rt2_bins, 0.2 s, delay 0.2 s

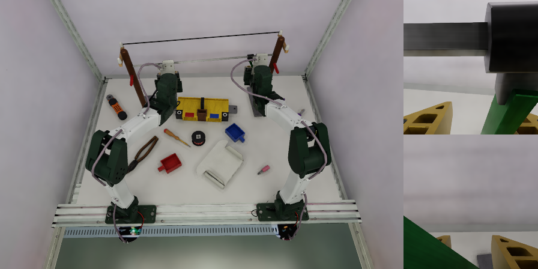R 544 -215 257, 97 -4 -23, -4 -100 1, 32. L 507 146 271, 97 10 -20, 10 -100 -2, 32. Camera -172 10 950, 50 0 -87, -1 -100 -1

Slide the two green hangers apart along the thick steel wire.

0 125 127 128 129 128 129 172 109 125 126 128 128 128 146
